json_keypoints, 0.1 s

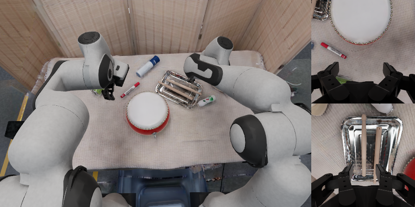R 642 -153 152, 14 24 -96, -87 50 0, 44. L 500 223 271, -2 -6 -100, -96 27 1, 85. Camera 71 39 1059, 42 0 -91, -1 -100 -1
{"right": {"points": [625.8, -181.6, 267.4, 670.0, -168.7, 152.0, 614.4, -136.9, 152.0]}, "left": {"points": [503.3, 230.3, 391.1, 450.0, 236.9, 271.7, 550.7, 208.2, 271.1]}}

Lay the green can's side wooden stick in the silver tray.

{"done": true}
